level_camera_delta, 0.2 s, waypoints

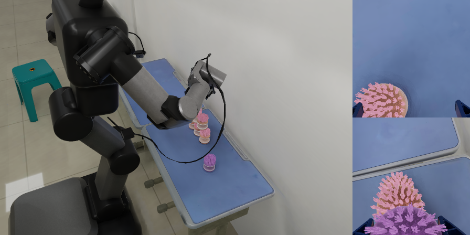R 87 825 1072, -13 82 56, 98 0 22, 51. L -207 896 1392, 57 82 -7, -11 -1 -99, 75. Camera 997, 0 66 75, 100 0 0

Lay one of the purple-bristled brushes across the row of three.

R499500501500500500487 L473505529500493500501
